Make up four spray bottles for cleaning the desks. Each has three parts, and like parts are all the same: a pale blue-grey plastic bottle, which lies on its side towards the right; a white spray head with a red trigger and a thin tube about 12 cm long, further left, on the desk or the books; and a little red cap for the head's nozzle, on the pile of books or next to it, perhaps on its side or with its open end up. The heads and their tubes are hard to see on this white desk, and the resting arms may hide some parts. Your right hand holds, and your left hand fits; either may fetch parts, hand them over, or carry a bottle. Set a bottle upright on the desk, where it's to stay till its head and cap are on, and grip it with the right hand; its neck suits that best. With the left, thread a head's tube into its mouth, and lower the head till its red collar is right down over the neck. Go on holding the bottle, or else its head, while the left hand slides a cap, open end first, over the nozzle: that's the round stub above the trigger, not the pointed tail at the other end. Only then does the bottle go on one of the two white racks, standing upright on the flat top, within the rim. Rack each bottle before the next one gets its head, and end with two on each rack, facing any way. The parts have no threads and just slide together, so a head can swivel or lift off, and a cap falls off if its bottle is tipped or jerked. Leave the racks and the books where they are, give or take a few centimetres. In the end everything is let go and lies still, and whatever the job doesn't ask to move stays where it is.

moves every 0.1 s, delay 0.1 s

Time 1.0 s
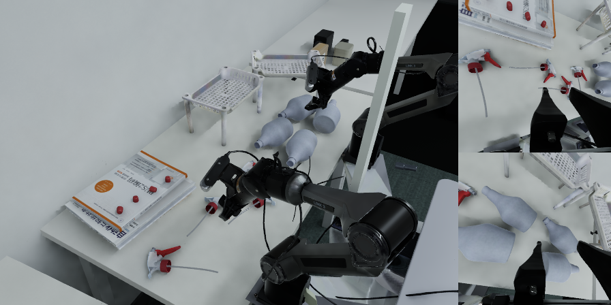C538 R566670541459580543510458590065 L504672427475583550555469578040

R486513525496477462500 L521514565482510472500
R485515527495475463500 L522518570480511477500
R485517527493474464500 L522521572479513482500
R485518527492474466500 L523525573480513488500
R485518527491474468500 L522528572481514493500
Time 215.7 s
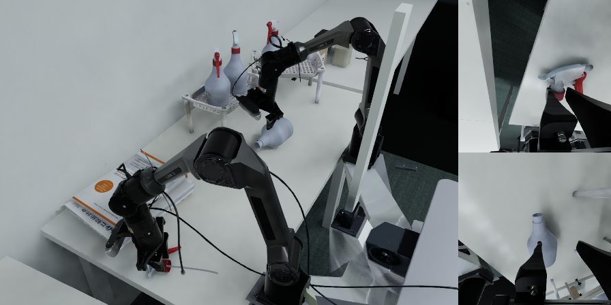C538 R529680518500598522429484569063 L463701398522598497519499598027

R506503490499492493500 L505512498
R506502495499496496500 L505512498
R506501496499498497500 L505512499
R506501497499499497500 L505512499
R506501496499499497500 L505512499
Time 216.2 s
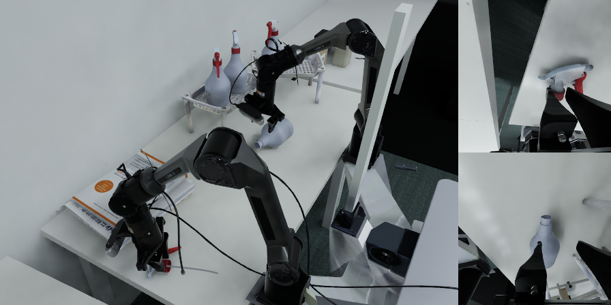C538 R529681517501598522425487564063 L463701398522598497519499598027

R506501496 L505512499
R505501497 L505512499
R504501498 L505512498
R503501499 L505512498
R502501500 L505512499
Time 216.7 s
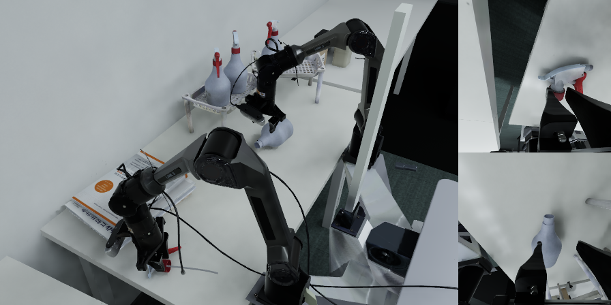C538 R530681516503598521424489564063 L463701398522598497519499598027

L505512499
L505512499
L505512499
L505512499
L505512498
L505512498
R500506500500500499500 L504506499498502498514
R500513499500500497500 L503500500498502498513
R500523498500500494500 L503500500499502498508
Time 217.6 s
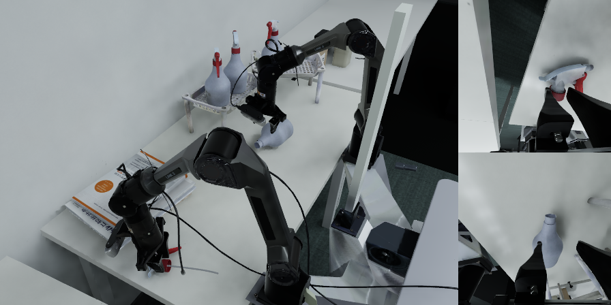C538 R530682516505598521424490564063 L463701398522598496519499598035

R499528498499500494500 L502499500
R498527498499500494500 L502498501
R497518499 L502498500
R496515499500501498500 L502500500
R495513500 L502502500
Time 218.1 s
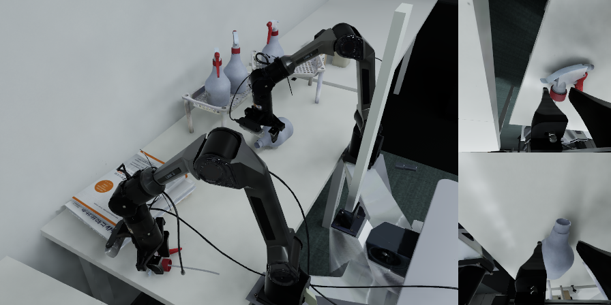C538 R532691516515597520423498563063 L463701398522597496519499598039

R495513500500501499500 L502503500
R495511499 L502503500
R496509499499500500500 L503504500
R495506500 L503506500
R495506500 L504509500
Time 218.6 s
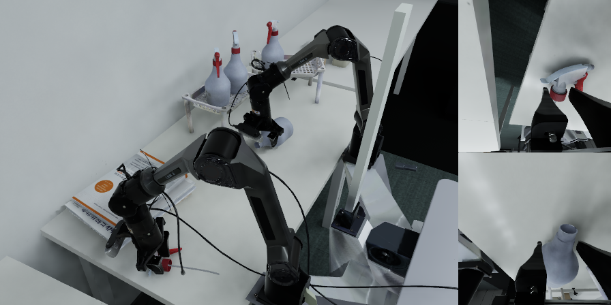C538 R532695515517596520423501563063 L463701398522597496519499598039

R495505500500501501500 L505511499
R496504500 L505511499499502498500
R496503500 L505511499
R496502501 L505511499
R495501501 L505511499
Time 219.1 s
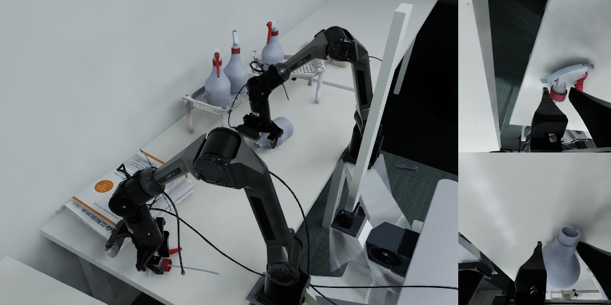C538 R532697515518596520423502563064 L463701398522597496520499598039

R495501500500500501460 L505511499
R496501500500500501460 L505511499
R496500500500500501460 L505511499
R497500500500500501463 L505511499
R498500500500500501463 L505511499
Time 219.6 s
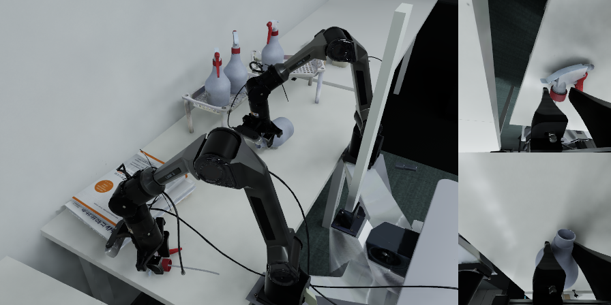C538 R531697515518596520423501563037 L463701398522597496520499598039

R499500500500500500464 L505511499
L505511499
L505511499
L505511499
L505511499
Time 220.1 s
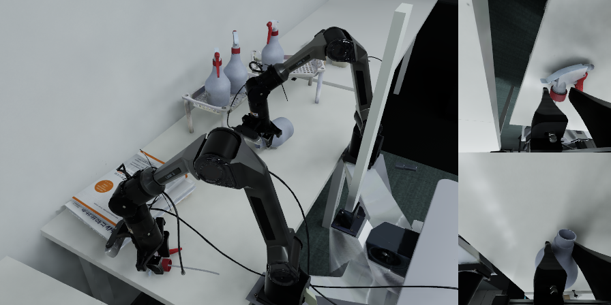C538 R531697515518596520423501563036 L463701398522597496520499598039

L505511499
L505511499
L505511499
L505511499
L505511499
L503505500
L500498500
L502496500
L504495501
L504495501
L504496501
L503496501
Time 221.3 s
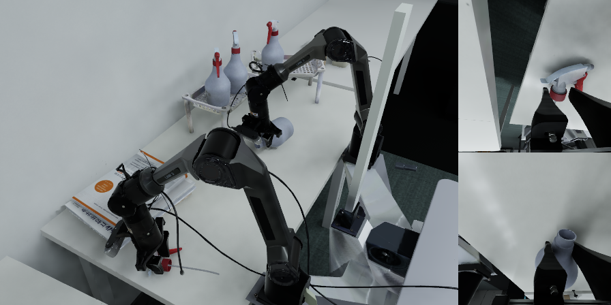C538 R531697515518596520423501563036 L463701398523597496520499598039

L503496501
L503496501
L503496501
L502496501
L501497501
hold
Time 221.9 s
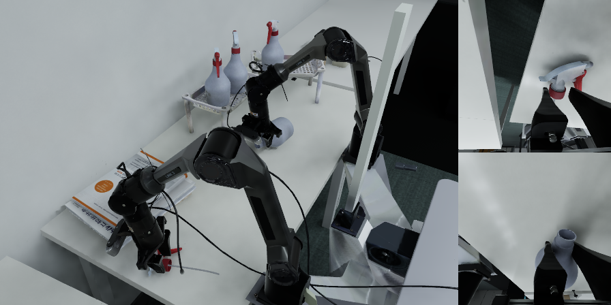C538 R531697515518596520423501563036 L464701398524597496521499598039

hold
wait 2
L500500500497500502500
L500500501494500505500
L501501501491500507500
L502503501489500509500
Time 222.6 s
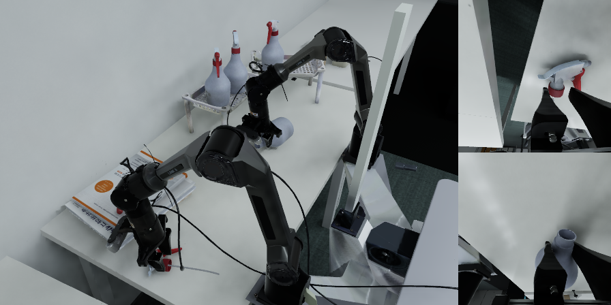C538 R531697515518596520423501563036 L464700399521597489522506597039

L501505500491500508500
L500506500494499506500
L500508499498499503500
L500510498
L500511498
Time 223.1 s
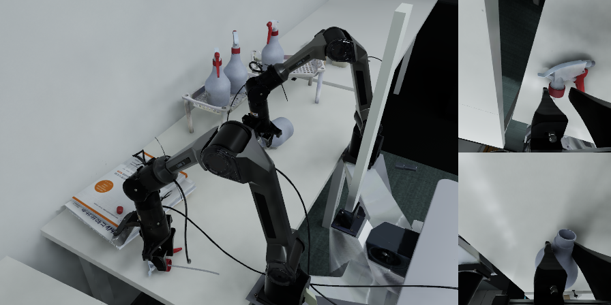C538 R531697515518596520423501563036 L465701399514597481522516596039

L501512498
L501512498
L501511498
L501509498
L502508497
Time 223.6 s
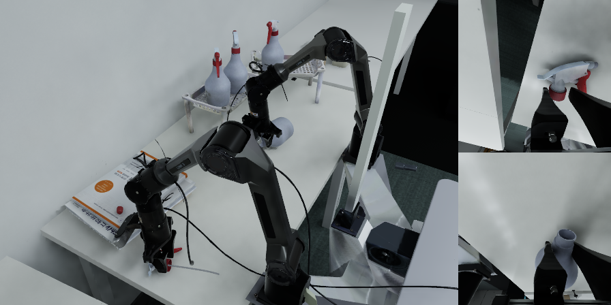C538 R531697515518596520423501563036 L465702399513597482522515596039

L502507497
L501507498499499500494
L501505499500499500494
L500503499500499500488
L500502499500500500488
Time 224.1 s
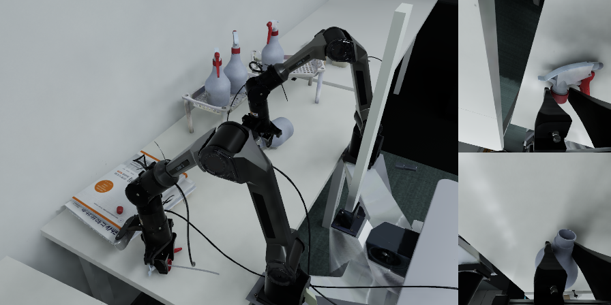C538 R531697515518596520423501563036 L465704399513597481522516596032

L501501500500500500488
L501501500500500500494
L500501500500500500494
L500501500500500500494
L500501500500500500504
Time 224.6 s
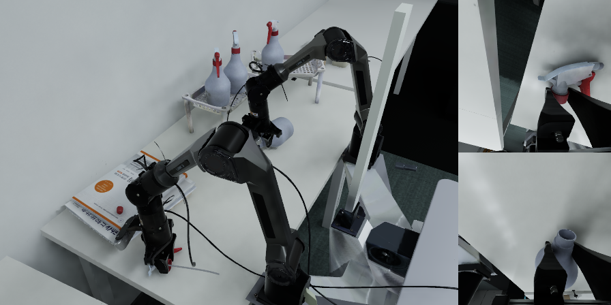C538 R531697515518596520423501563036 L465704399513597481522516596030

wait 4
R500493500500500502490 L500493500
R499486500500500504490 L500485500
R494474495500501511490 L500471501500503500500
R489464490499502517490 L499457503501506501500
R478464478497505525490 L498457508502516504500
R469469468494506530490 L499464513503525506500
R463473460491508534490 L499472519503532509500
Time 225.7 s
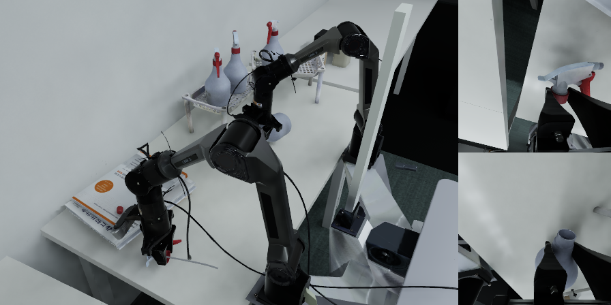C538 R526687511499598518426487566036 L465695399509598481529515594030

R461473458488509535490 L499476522503535511500
R461473458485511534490 L497477528505535516500
R462472459482512533490 L494475533507534519500
R463472461480510533490 L492471539509530524500
R463471463479508533490 L491468542511526527500
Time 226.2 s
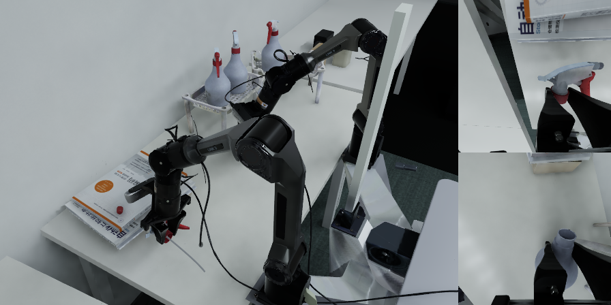C538 R511679494457590504446471579036 L465687409485598489565519573030

R464471466482500533490 L491464546515522529500
R465470467486492533490 L492461549518519530500
R470473471495482530490 L494457551522516529500
R475477475502476527490 L496454553525515528500
R483485481509471523490 L501450553527516526500
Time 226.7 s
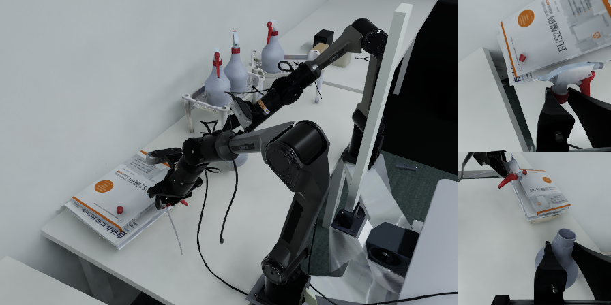C538 R496670480423561482452464580036 L462675430447582522575533557030

R488489487512469520490 L506447554528518524500
R492493492509469517490 L513444554528522521500
R494496494504468514490 L519442554527524518500
R499498499491473506490 L523442549526524514500
R501496499490482502490 L520455535519519508500
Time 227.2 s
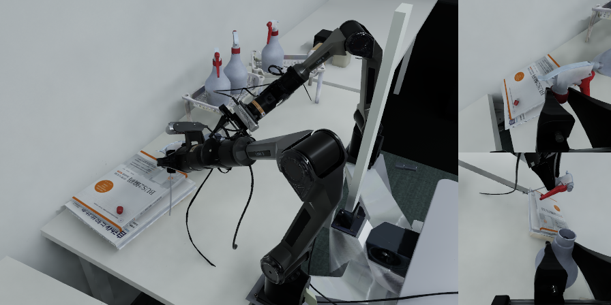C538 R492670478423548457436446555035 L465659449439554559579536549030

R505497502484485497490 L526454534518521505500
R506498505479489492490 L533449535520524502500
R508499508474491486490 L539439538524527499500
R509500509474494483490 L543435535524529494500
R509499509475495483490 L545436530522529489500
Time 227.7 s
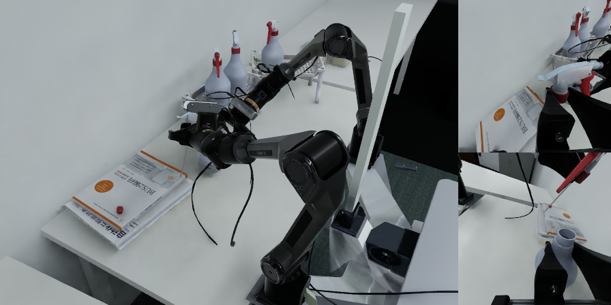C538 R493671481437540433423469555035 L478644465465533588593526528030

R508502507479497485490 L543443524518527485500
R507504506483497488490 L541450520515526483500
R505508503489498493490 L530464519511519487500
R503510502494498497490 L520475519508513491500
R502509501 L509489522505506496500
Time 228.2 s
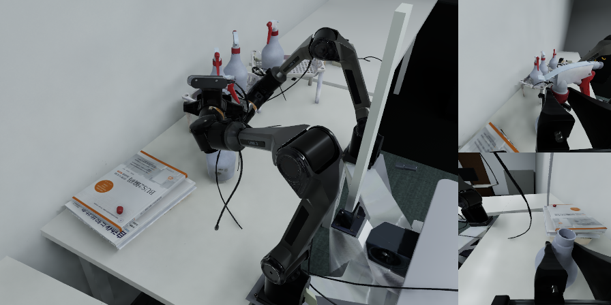C538 R495675484446533423418499557035 L495627475503516599600502496030

R501506501 L505495525504502498500
R500503501 L502498526504500500500
R499504501 L498499527503498502500
R499505501 L496497522503497503500
R500506501 L495495518503497503500
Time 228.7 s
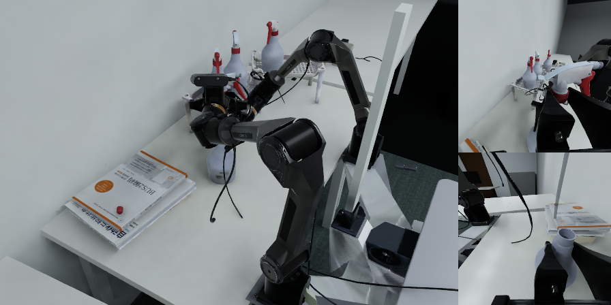C538 R496677483447531421417500556035 L499631485510515598599497490030

R500506502 L495491511503497503500
R500506502 L495488506503497503500
R500506502 L495487504503497502500
R500506502 L495487503503497502500
R500506502 L495487503504498502500
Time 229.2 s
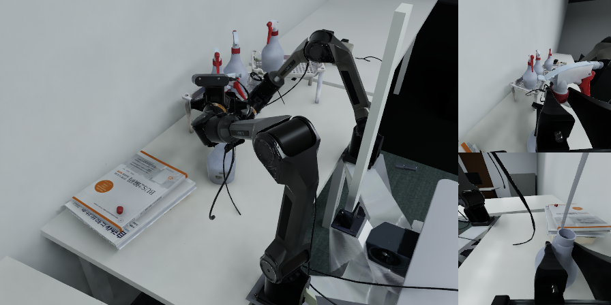C538 R496677483447530421417500556035 L499632487510515598600497490030

R500505502 L495487503503498503500
R500505502 L496489502503498502500
R500505502 L497494501
R500505502 L499496500
R500504502 L500497500
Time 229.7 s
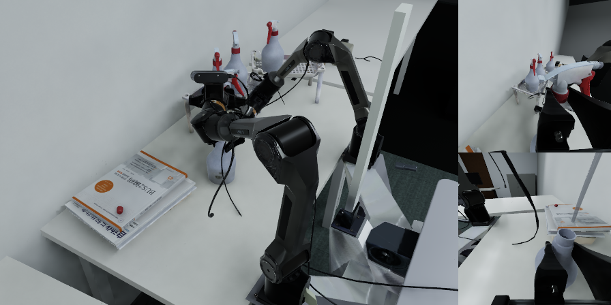C538 R496677483447530421417500556035 L497630488508512599600499493030

R500504502
R500504502
R500504501
R500504501 L500501499500500500508
R500504501 L500503499
R501504501 L500507498
R500503501 L499512497
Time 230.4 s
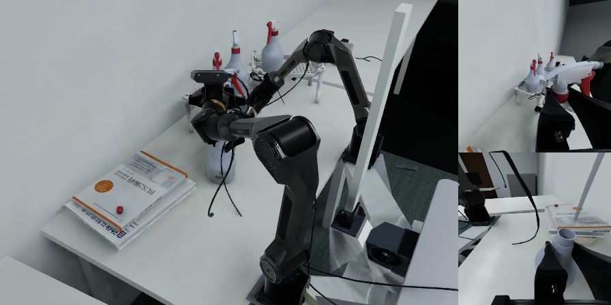C538 R496677483447530421417500556035 L497629488507512599600500493030

R500503501 L499520497
R500504501 L500526497
R500503501 L499533498
R500503501 L498538499
R501503501 L497537499
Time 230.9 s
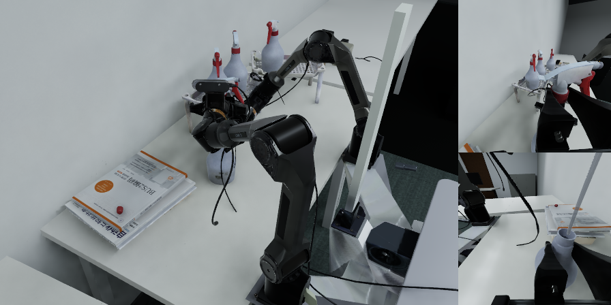C538 R496677483447530421417500556035 L497637488507512599600501492030

R500503501 L497535498
R500503501 L498528498497501499500
R500503501 L499522497495501500500
R501503501 L500516497489501499500
R501503501 L500516496483501500500
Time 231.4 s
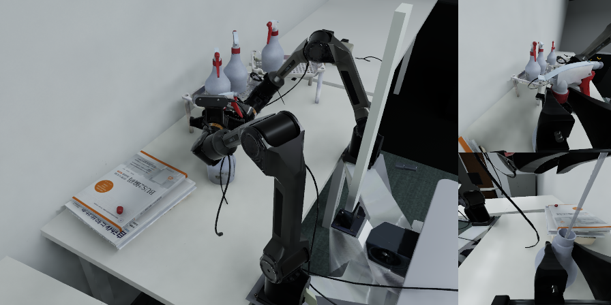C538 R496677483447530421417500556035 L497648488508516598600501492031

R500503501 L499513496479500500500
R500504501 L499507495479500501500
R500504501 L497510495484499500500
R500503501 L497513495489499499500
R500503501 L497521496500499495500
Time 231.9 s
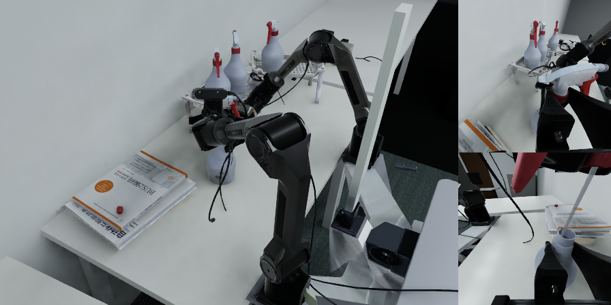C538 R496677483447530421417499556035 L497650487509537593600498491031

R501503501 L496526496506499492500
R501503501 L498524497507500493500
R500503501 L497520497508499493500
R500503501 L497516497509500493500
R500503501 L498515497509500493500
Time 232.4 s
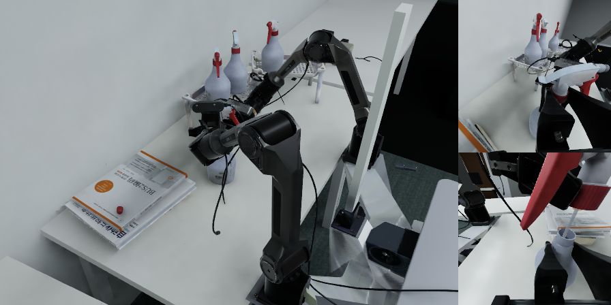C538 R496677483447530421417499556035 L496657487510530595599492492030

R500503501 L498514497508500494500
R500503501 L499510497506500495500
R500503501 L499509497505500495500
R500503501 L499510496504499494500
R500503501 L499512496504499494500
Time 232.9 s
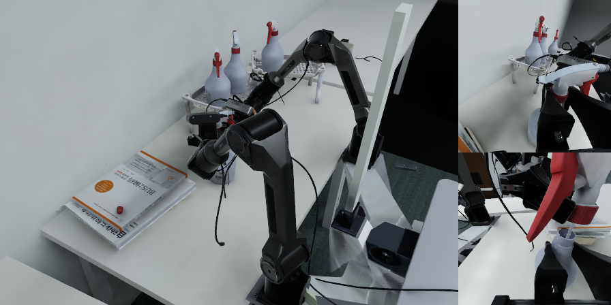C538 R496677483447530421417499556035 L495661486511520597599487492030

R500503501 L500510497503500495500
R500503501 L501507497502500496500
R501503500 L501504497502501497500
R500503501 L501504497501501497500
R500503501 L501504497
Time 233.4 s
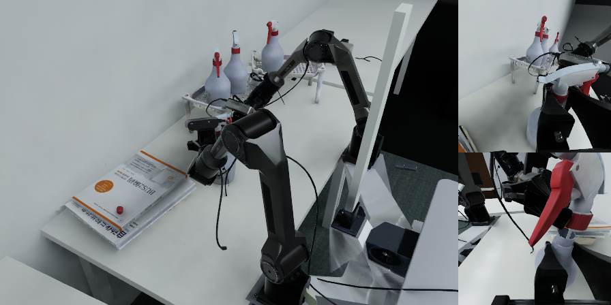C538 R496677483447530421417499556035 L495663486511517598598484492030

R500503500 L502504497
R500503500 L502503497
R501503501 L501502498
R500503500
R500503500
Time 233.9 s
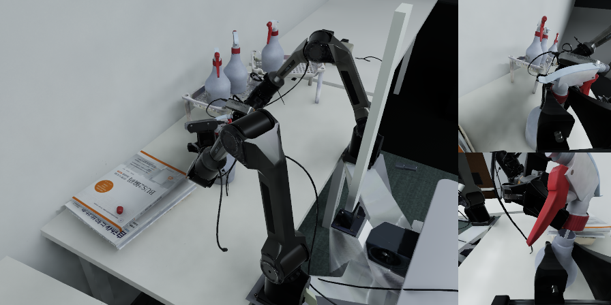C538 R496677483447530421417499556035 L495664486511516598598482491030

R501503501
R500503501
R500503501 L503501500496501500504
R501503500 L504502500493501499500
R500503500 L503501500493500499500
R500503501 L500498501496500500500
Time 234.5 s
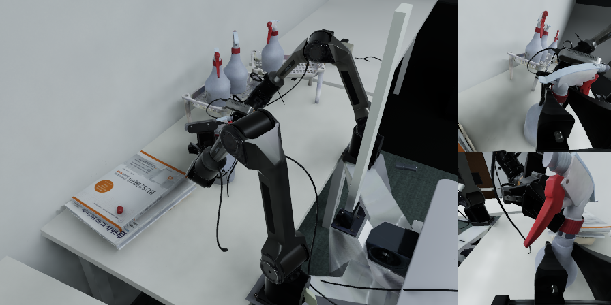C538 R496677483447530421417499556035 L495665485512520597598480492030

R501503501 L500498502
R501503500 L500501502
R500503500 L500502502
R500503500 L501504502
R501503500 L503504503
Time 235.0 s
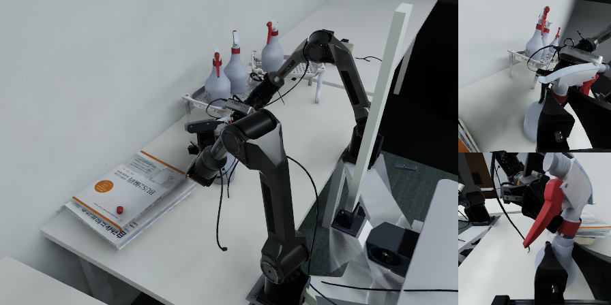C538 R496677483447530421417499556035 L495666485513522597597479492030

R501503500 L504504503
R500503500 L506504503
R501503501 L508504503
R501503500 L508504503
R500503500 L509504503
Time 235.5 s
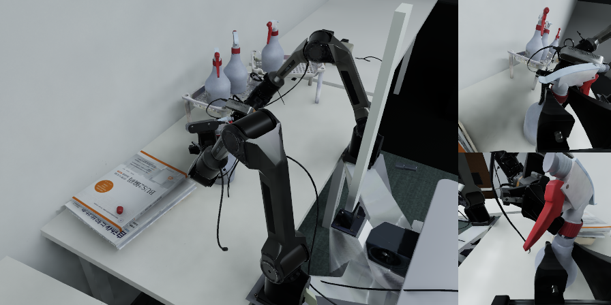C538 R496677483447530421417499556035 L496666486512521597598480493030

R500503500 L509505503
R501503500 L508506502
R501503500 L507507501498501502500
R500503500 L507509501497501503500
R500503500 L505512501496501507500
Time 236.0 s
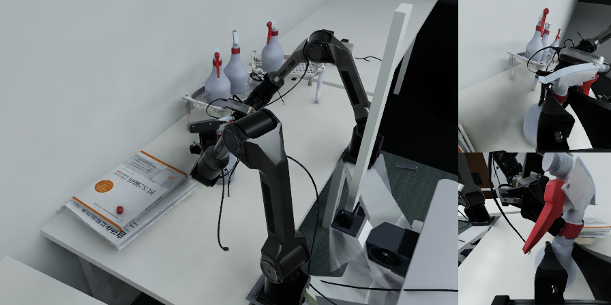C538 R496677483447530421417499556035 L496666486511520597598481493030

R501503501 L503514501494501511500
R501503500 L502517500492501513500
R500503500 L501520499491500514500
R500503500 L501519499491500513500
R501503501 L500511499494508509500
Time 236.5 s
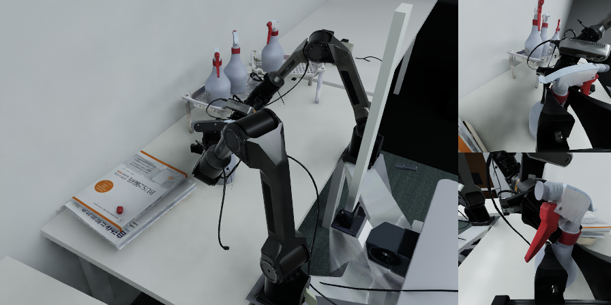C538 R496677483447529421417499556035 L497669486509526596600494492030

R500503501 L499504499496515505500
R500503501 L500504499497520502500
R500503501 L501506499498522500500
R500503501 L501506499498515500500
R501503501 L501506499498508500500
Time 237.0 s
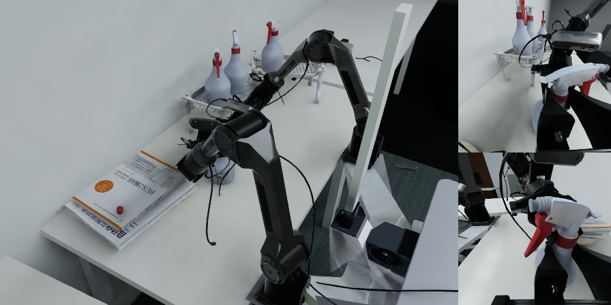C538 R496677483447529421417499556035 L497670486528529592596500471030

R500503501 L501506499498502500500
R500503501 L500506500
R500503501 L500506500
R501503501 L500506500
R500503501 L500505500
R500503500 L500505500
R500503501 L500505500
R500503501 L499504500
R500503501 L499504500
R500503500 L499504500
R501503500 L499504500
R500503501 L499503500
R500503500 L499503499
R501503500 L499502499499500500514
R501503500 L499502499499500500508
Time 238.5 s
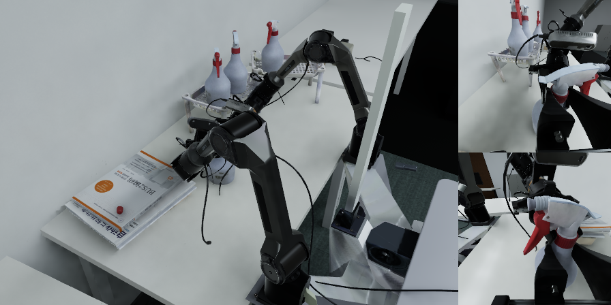C538 R496677483447529421417499556035 L497671486532530590594499467035

R501503500 L500499500
R500503500 L501495500
R500503501 L501495500
R500503500 L501495500
R500503500 L500495497
R500503500 L499495495
R500503500 L497495489501499501500
R500503500 L496495484500499501500
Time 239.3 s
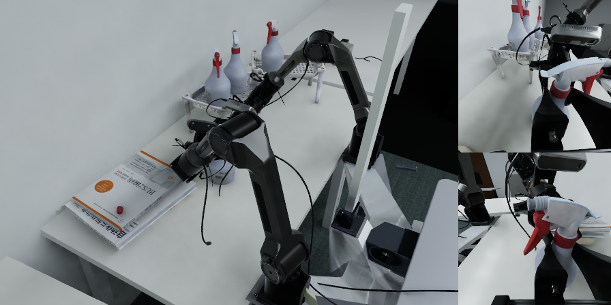C538 R496677483447529421417499556035 L496672485532531590595497467038

R500503500 L494494479499497502500
R500503500 L493490477498496503500
R500503500 L490487478498494505500
R500503500 L487486480498493506500
R500503500 L479489486499491512500
